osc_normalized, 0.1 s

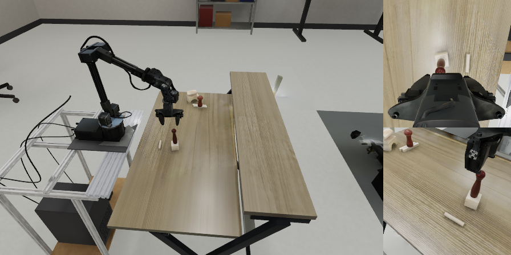R 257 -50 135, 0 0 -100, -100 -5 0, 45. Camera 399 -737 671, -7 77 -63, 100 8 -1

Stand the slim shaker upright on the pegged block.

[0.003, -0.004, 0.003, 0.000, 0.000, 0.000, -0.80]
